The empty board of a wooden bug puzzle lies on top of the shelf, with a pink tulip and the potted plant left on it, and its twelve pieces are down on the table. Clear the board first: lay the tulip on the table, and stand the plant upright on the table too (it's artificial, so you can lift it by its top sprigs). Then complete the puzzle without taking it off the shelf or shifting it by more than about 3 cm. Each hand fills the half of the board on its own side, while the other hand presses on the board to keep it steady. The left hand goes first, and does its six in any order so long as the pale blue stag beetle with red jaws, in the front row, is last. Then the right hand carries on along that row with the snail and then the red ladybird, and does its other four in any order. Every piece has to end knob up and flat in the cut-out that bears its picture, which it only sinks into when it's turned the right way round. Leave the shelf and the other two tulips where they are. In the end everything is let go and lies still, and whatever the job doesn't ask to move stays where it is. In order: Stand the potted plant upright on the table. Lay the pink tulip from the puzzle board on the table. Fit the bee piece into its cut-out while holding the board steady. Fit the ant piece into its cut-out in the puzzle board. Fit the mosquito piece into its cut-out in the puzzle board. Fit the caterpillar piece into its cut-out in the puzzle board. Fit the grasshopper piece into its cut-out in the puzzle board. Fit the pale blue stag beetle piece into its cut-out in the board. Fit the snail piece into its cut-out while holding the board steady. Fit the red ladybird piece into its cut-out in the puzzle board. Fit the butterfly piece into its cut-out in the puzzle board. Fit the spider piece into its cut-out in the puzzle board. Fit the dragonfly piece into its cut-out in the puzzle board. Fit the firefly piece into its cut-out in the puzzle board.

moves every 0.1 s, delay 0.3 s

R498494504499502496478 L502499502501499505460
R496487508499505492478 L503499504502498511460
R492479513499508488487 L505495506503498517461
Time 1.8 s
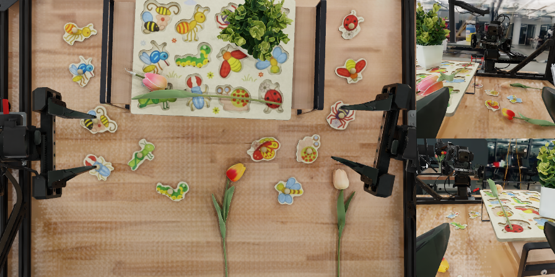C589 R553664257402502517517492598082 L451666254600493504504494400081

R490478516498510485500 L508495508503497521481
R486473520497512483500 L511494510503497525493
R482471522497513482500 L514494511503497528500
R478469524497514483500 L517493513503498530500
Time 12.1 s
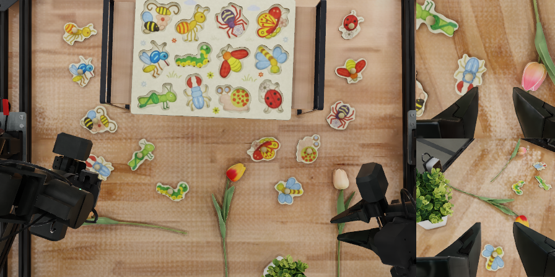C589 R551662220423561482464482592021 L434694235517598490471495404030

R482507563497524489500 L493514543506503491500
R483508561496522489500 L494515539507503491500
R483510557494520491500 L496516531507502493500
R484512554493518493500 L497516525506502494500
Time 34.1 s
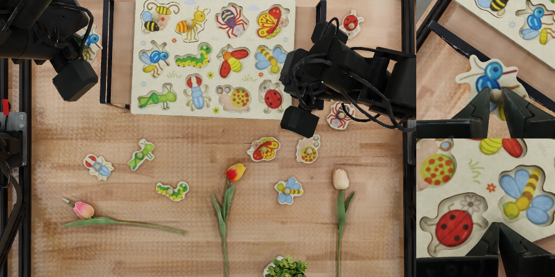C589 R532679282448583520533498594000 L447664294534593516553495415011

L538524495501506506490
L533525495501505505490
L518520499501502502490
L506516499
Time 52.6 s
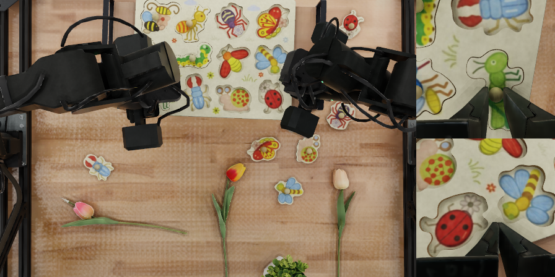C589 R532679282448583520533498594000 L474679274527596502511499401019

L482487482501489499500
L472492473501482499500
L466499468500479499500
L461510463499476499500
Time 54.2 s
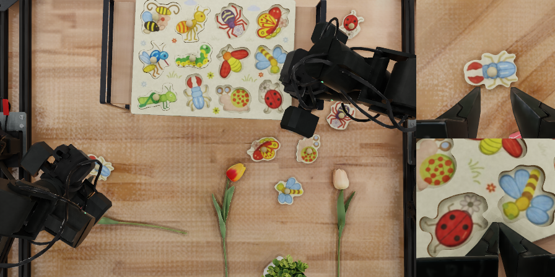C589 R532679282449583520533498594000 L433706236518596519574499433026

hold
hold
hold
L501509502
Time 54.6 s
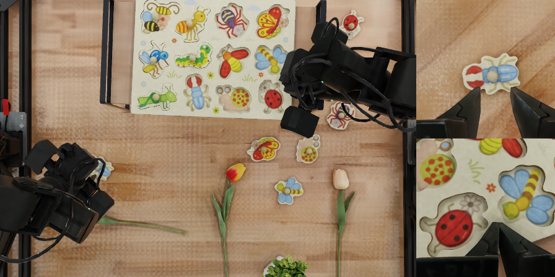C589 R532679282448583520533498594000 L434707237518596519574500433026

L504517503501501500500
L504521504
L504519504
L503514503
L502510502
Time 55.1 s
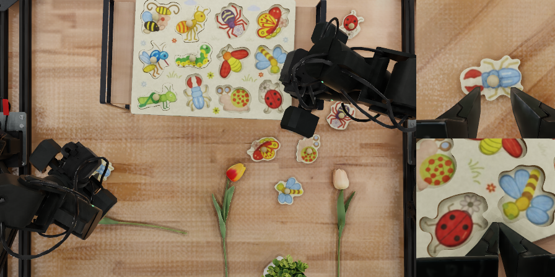C589 R532679282448583520533498594000 L434712238518596519574500432026

L501505501500500500481
L501502501500500500481
L500500500500500500489
hold
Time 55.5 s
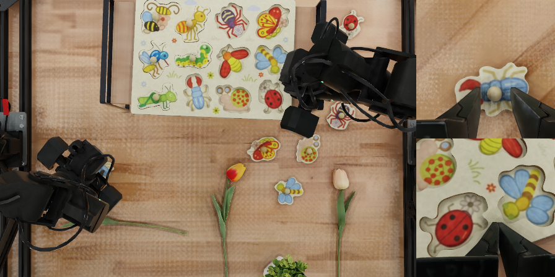C589 R532679282448583520533498594000 L435717239518596520573500432022

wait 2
L500495500
L500489500
L510478501500503500490
L518471503501506500490
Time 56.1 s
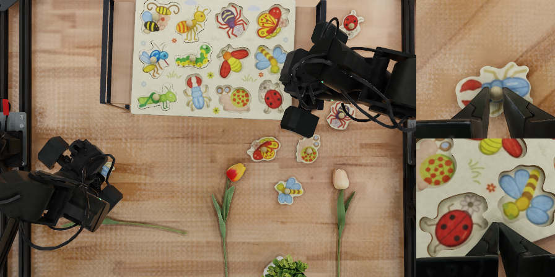C589 R532679282448583520533498594000 L436717239519596520573500432011

L529462505502510500490
L535457507502512500490
L541452511502514500490
L543452513501516500490
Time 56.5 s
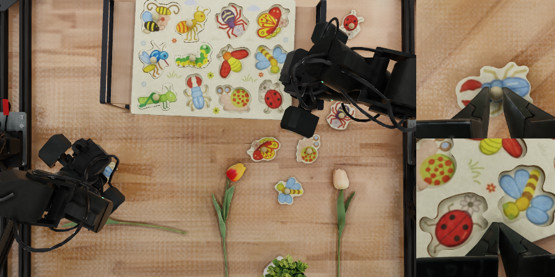C589 R532679282448583520533498594000 L440708240519596519569501428011

L545453518501518500490
L546454521501519501490
L546460527501519501490
L545466531501519501490
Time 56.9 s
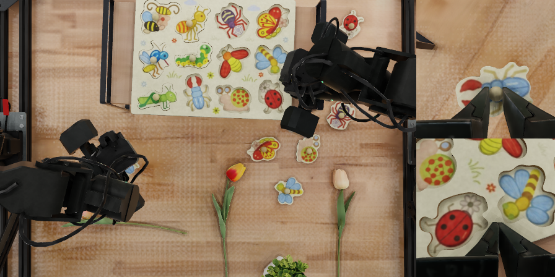C589 R532679282448583520533498594000 L457689245522596516553502415011

L542475535501517500490
L540481537500515500490
L535490537499513500490
L530496536499511499490
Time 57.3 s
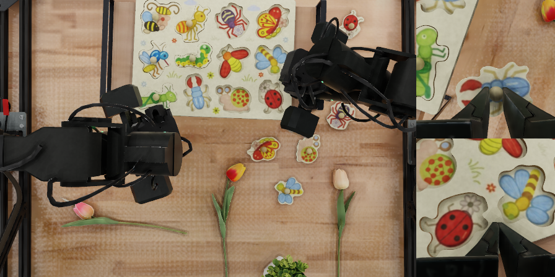C589 R532679282448583520533498594000 L475675256525596510529503404011

L523504531499508499490
L518508528498506499490
L509513515499503500490
L503514505
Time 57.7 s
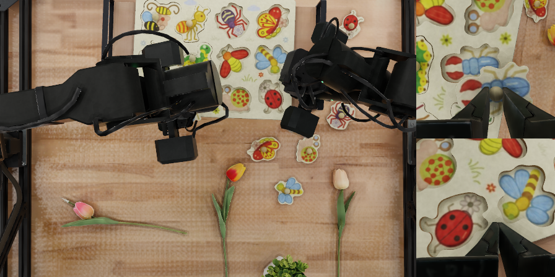C589 R532679282448583520533498594000 L489672271527596504513501401011

L501509500
L500503500
hold
hold
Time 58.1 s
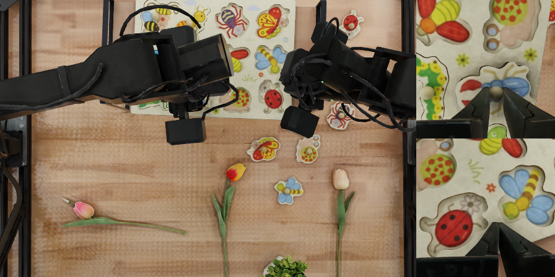C589 R532679282448583520533498594000 L492677276527596502509499400011

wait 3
L499501501500501500490
L499502500
L499502500
L500504500
L501504500
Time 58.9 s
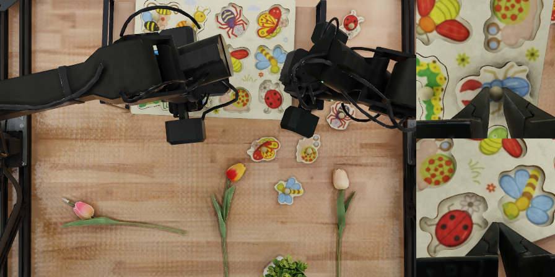C589 R532679282448583520533498594000 L492677277527596502509500400011

L500504500
L500504501
L500503500
hold
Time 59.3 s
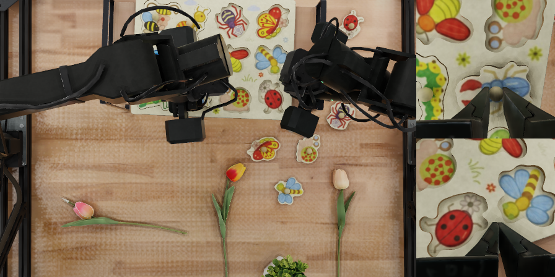C589 R532679282449583520533498594000 L492678277527596502509500400011

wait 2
L500500500500500500516
L500498500500500500516
L500494500500500500513
L500490500
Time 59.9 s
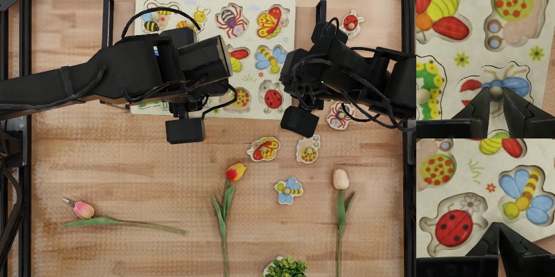C589 R532679282448583520533498594000 L492679277527596502509500400012

L498489498502496497500
L496490496505493494500
R499496500 L494491494507489490500
R499492499 L493492494508487488500
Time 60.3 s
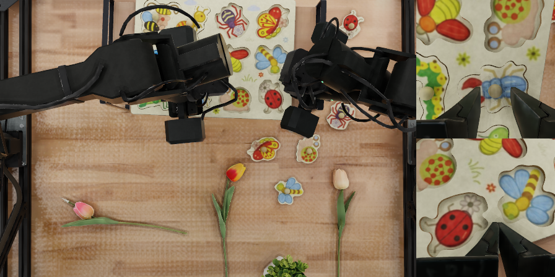C589 R532679282448583520533498594000 L492677277528596502509500400026

R498485489500499501526 L493494493507485484474
R497479478501499503526 L491495493506484482474
R500479467499501503520 L492497492504485481486
R504483462498503502500 L491499492503486480500
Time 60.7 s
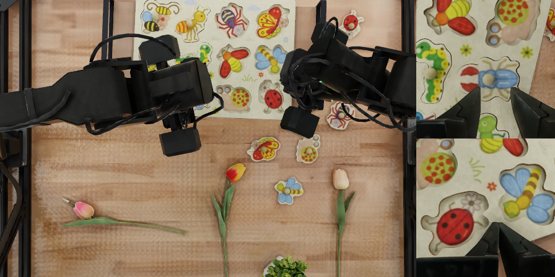C589 R532678281450584519533498594003 L489674274539590517525507403020

R509492459496505500500 L492503494501489482500
R512498460494507500500 L494505495500491485500
R517511462493510498500 L497509498500495492500
R520520465492513496500 L499514499500498497500
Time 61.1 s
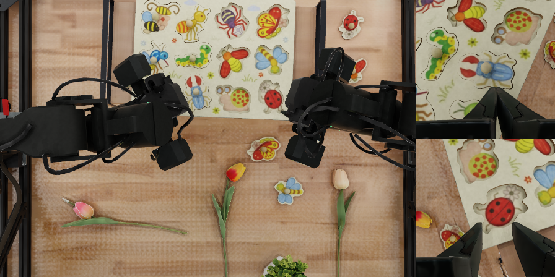C589 R533672267449584519535500594026 L486673271556577532545504411000

R524532471493516494500 L500509500
R527540475493517492500 L501502500
R528546481495517491500
R528547486497517491500
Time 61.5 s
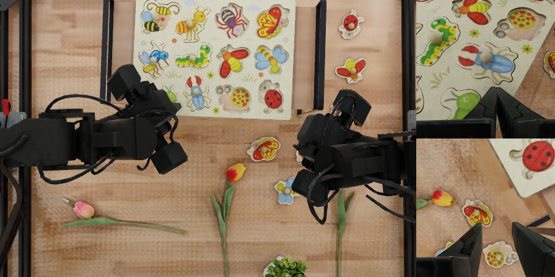C589 R541678252457588518549506587026 L484678270561570536551500414000

R523544492499514492500
R518540495499512494500
R507528499500506497500
R498518502
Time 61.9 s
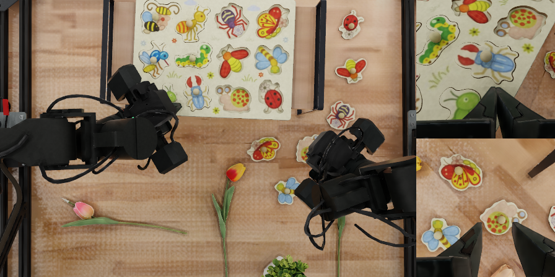C589 R553697246474594522569501573026 L484678270561570536551500414000

R495508502
R498502501
R498498500
R498499499
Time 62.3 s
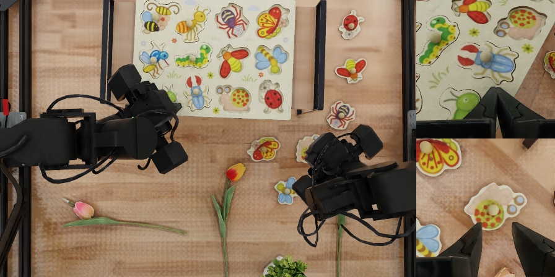C589 R556707246481595525574498567026 L485678270561570536551500414000

R498498499
R498498500
R498498500
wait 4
R498508502500501501500 L499503501
R496517504499502501500 L500505501
R496520505 L500506500
R497519505 L500506500
